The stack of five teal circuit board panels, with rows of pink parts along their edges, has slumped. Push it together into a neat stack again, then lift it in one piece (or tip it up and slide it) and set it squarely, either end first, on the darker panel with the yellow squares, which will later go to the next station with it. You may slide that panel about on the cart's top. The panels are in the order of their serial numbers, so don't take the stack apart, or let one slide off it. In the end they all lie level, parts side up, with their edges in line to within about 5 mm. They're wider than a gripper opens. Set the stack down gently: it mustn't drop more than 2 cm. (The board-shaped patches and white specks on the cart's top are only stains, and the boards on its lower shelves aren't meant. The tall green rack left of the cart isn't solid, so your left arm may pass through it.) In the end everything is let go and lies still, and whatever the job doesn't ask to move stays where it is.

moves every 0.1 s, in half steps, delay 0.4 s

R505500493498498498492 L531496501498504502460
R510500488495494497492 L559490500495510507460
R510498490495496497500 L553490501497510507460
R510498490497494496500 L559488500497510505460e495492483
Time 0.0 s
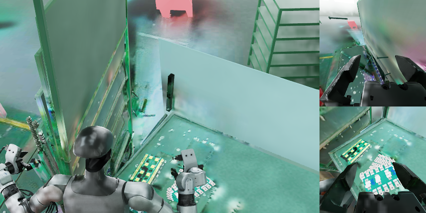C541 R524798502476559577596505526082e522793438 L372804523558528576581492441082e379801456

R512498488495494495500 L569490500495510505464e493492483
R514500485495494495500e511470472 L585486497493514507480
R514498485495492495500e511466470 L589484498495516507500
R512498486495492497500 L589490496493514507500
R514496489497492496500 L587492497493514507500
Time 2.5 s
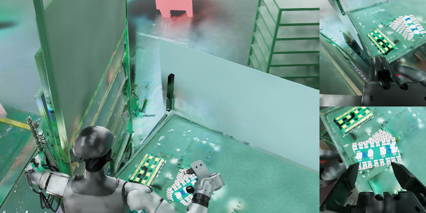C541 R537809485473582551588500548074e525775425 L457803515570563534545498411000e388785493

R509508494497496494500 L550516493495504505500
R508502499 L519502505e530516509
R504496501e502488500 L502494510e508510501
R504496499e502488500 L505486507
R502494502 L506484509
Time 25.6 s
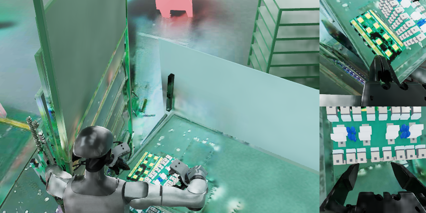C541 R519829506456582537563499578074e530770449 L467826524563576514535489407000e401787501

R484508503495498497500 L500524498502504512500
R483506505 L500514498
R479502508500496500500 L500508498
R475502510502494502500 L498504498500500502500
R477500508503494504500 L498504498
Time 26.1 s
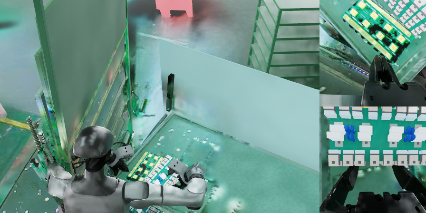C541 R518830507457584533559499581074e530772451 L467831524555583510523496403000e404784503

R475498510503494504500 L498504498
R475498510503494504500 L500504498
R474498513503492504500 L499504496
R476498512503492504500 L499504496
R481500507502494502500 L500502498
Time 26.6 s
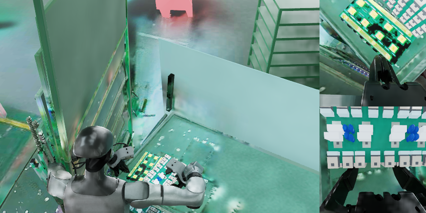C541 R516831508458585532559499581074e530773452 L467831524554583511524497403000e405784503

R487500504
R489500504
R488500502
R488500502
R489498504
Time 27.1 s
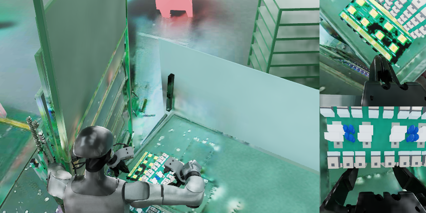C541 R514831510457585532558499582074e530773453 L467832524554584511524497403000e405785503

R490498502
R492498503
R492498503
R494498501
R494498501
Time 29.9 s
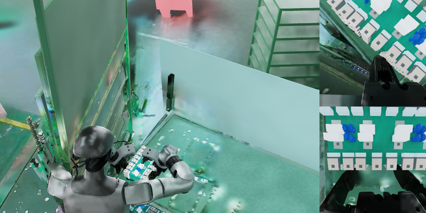C541 R495829521463591519546501589074e523777471 L468832528553584511524498403000e407783504

R516502497 L496492499
R522502496497506496500 L491492504
R524502496497506494500 L491494504502498500500
R524502498499506494500 L491496506
R522502500499508492500 L493500505
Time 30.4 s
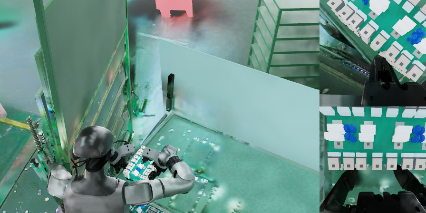C541 R494829521462590520545499589074e523777471 L467831528554584510524497403000e407783504

R522504500499508492500 L492502503
R524504500497508492500 L492504503
R522506500497508494500 L492504503
R520504500499508494500 L494502501
R514504499499504496500 L496502501
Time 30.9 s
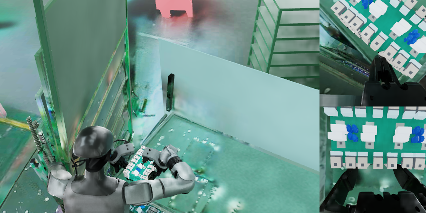C541 R495828521462590520544499590074e523777470 L467830528554583511523497403000e406782504

R508502499 L496502501
R504502499
hold
hold
hold
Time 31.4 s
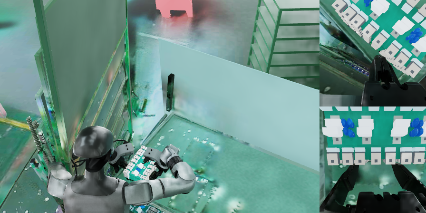C541 R497829521464591520547499588074e524777470 L466831528554584511524497403000e406783504

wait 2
R490500475500502500500
R479498451500504500500
R465494441500510502500
R461488450502514502500
R469490465500514502500
R474492488500522500500
R475496507500528500500
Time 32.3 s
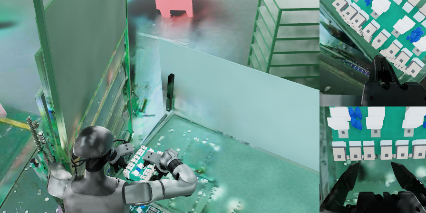C541 R495830514466592520550499587074e525778467 L466831529554584511524497403000e406783504

R479500506498524500500
R498498511500514500500
R504498513
R502498514
R500498510
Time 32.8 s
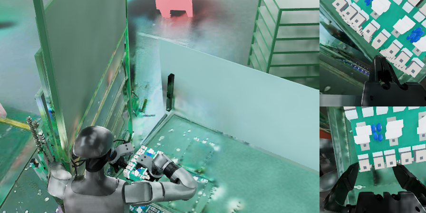C541 R489829511469591526563499578074e524781466 L466831529554584511524497403000e406783504

R501500508
R499498506
R499498506
R502496500502496500500
R503496495502494500500
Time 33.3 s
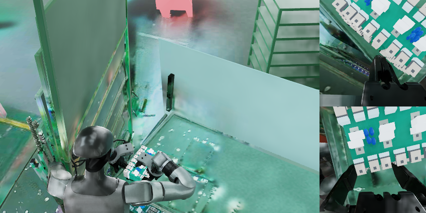C541 R490829513469591526565500576074e523781467 L466831529554584511524497403000e406783504

R502494489502492500500
R498498490502494500500
R497498492
R495500497
R496498501
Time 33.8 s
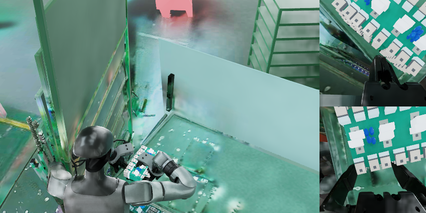C541 R491828513469591527564499577074e524781467 L466831529554584511524497403000e406783504

R496498501
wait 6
R497500505
R494502509500502500500
R494504511498506498500
R496506511498508498500
R501504508498506498500
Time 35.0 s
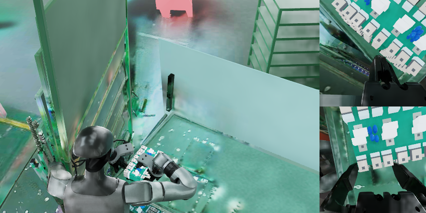C541 R490828512468591527562499578074e524780467 L466831529554584511524497403000e406783504

R499502506
R499500508
R499502508
R499500508
R501500508
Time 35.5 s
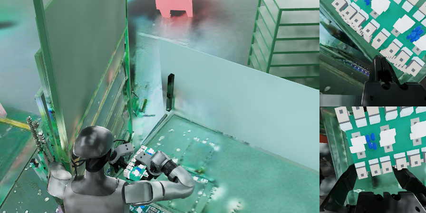C541 R489828514469591526564500577075e522782469 L466831529554584511524497403000e406783504

R501500506
R501498506
R501498506
R501498506
R501498506
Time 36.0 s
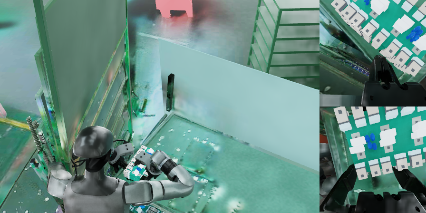C541 R488829514469592525564501576075e522781470 L466831529554584511524497403000e406783504

R501498506
hold
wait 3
R506494487502498500500 L493474505
R512488474 L483448509
R525458461498496500508 L470416514498500500540
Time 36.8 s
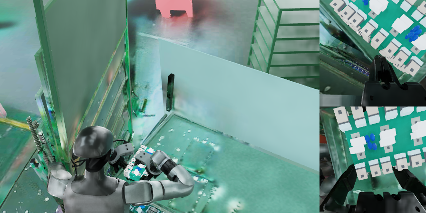C541 R489828515469591526564500577075e523780468 L466830529554584511524497403000e405780504

R533432456494496501507 L462404515498502498540
R535422455492498503500 L460410515498502498540
R527424459493498505500 L467422510496502499540
R513456469493498505500 L482454503496502499538
R500484478493498505500 L492480501498500500523
R493502485493498505500 L496498501498498500508
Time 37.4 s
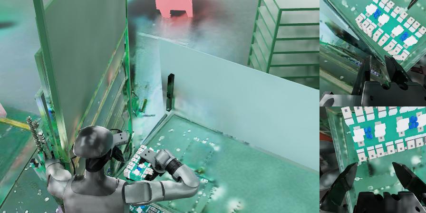C541 R496817511472591530564495577081e527774464 L459814533553584513525499403044e402773505

R498506486492500503500
R499508486492500503500 L500496502
R501508486490502502500 L501496504
R500504490494502501500 L501496504
R501502494 L500496502
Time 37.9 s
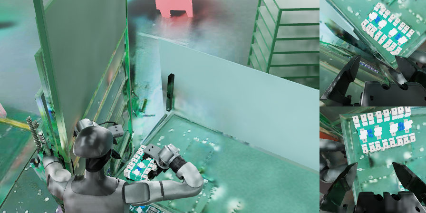C541 R498811509470590530563495578081e529768460 L457809533554584510524496403081e400768504

R499504496
hold
hold
hold
hold
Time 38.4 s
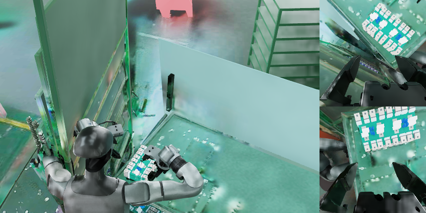C541 R498811507469591527563499577081e529768460 L456809534554584511524496403081e400768504

hold
hold
hold
hold
hold
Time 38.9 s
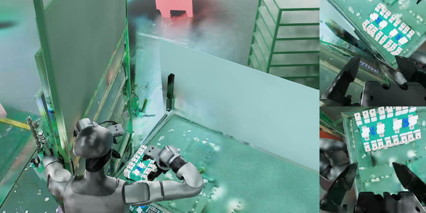C541 R498812507469591527563499577081e529768460 L456809534554584511525497403081e400768504

hold
hold
hold
hold
hold
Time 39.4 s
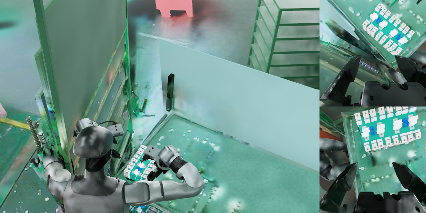C541 R498812507469591527563499577081e529768460 L456809534554584511525497403081e400768504

done
